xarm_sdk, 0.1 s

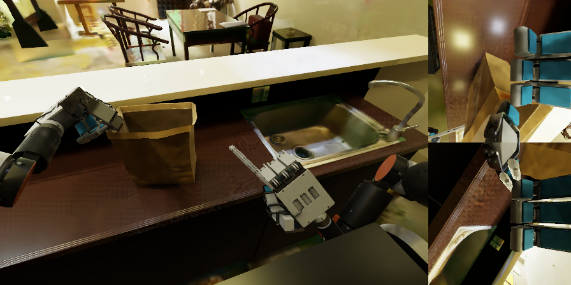R 446 -291 76, 82 -12 -56, -56 8 -83, 0, tips -98 -75 129, -79 -79 108, -51 -90 95, -27 -105 91. L 625 98 240, -1 -50 -87, 84 47 -28, 0, tips -103 77 127, -76 78 101, -50 90 94, -25 104 83. Base. Head -18 42. Camera 124 -17 583, 71 -23 -67, -31 -95 0
right.set_servo_cartesian([446.4, -290.7, 75.6, -124.2, -0.2, -98.0])
right.set_gripper_position(0)
right.move_thumb(-98.3, -74.6, 128.8)
right.move_index(-78.7, -79.3, 107.7)
right.move_middle(-51.3, -89.6, 95.2)
right.move_ring(-27.2, -105.3, 91.0)
left.set_servo_cartesian([625.1, 97.7, 239.6, -162.0, 24.5, 127.1])
left.set_gripper_position(0)
left.move_thumb(-102.7, 77.3, 127.1)
left.move_index(-76.3, 78.0, 101.4)
left.move_middle(-49.7, 89.8, 94.0)
left.move_ring(-24.8, 104.1, 83.3)
base.move(0.0, 0.0, 0.0)
head.move(-17.9, 41.8)

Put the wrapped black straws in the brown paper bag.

right.set_servo_cartesian([463.9, -283.8, 87.3, -123.3, -1.6, -98.0])
right.move_thumb(-98.6, -74.9, 128.5)
right.move_middle(-51.3, -89.5, 95.0)
right.move_ring(-27.3, -105.5, 91.3)
left.set_servo_cartesian([625.3, 97.9, 239.8, -162.0, 24.5, 127.1])
left.move_thumb(-102.9, 76.9, 127.4)
left.move_index(-76.4, 78.1, 101.5)
left.move_middle(-49.4, 89.4, 93.2)
head.move(-17.9, 41.7)
